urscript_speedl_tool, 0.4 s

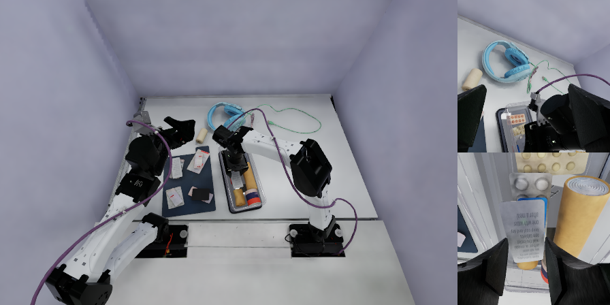R 25 781 355, -7 99 9, 97 5 23, 43. L -164 525 417, 17 1 99, 77 -62 -13, 96. Camera 846, 0 86 51, 100 0 0

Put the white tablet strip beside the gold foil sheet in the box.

speedl(in_tool([-0.003, 0.001, 0.017, 0.01, 0.00, -0.02]), a=5) # right
rq_move(176) # right
speedl(in_tool([0.000, 0.000, 0.000, 0.00, 0.00, 0.00]), a=5) # left
rq_move(0) # left
